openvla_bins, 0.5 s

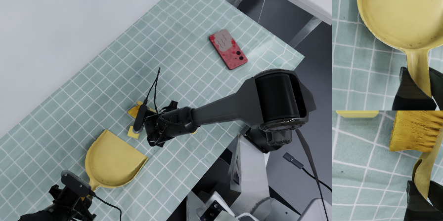R 14 40 717, 16 0 99, 32 -95 -5, 22. L -241 252 646, 17 -1 99, 83 54 -14, 29. Camera 751, 0 -27 -96

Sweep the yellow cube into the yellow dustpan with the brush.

100 169 118 115 119 127 0 128 128 128 128 128 128 0
